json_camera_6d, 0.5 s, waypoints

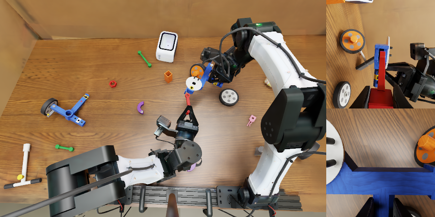R 188 -116 685, -36 32 88, 43 -78 46, 20. L 88 9 617, 18 -85 49, 6 -48 -87, 20. Camera 748, -5 -38 -92
{"right": {"position": [0.188, -0.116, 0.685], "rotation": [-0.829, -0.541, -0.144, 0.427, -0.778, 0.462], "gripper": 0.020}, "left": {"position": [0.088, 0.009, 0.617], "rotation": [-0.982, -0.187, 0.039, 0.058, -0.484, -0.873], "gripper": 0.020}}

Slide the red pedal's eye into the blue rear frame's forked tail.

{"right": {"position": [0.188, -0.116, 0.685], "rotation": [-0.828, -0.541, -0.145, 0.427, -0.777, 0.462], "gripper": 0.000}, "left": {"position": [0.095, 0.004, 0.622], "rotation": [-0.979, -0.203, 0.027, 0.076, -0.485, -0.871], "gripper": 0.001}}
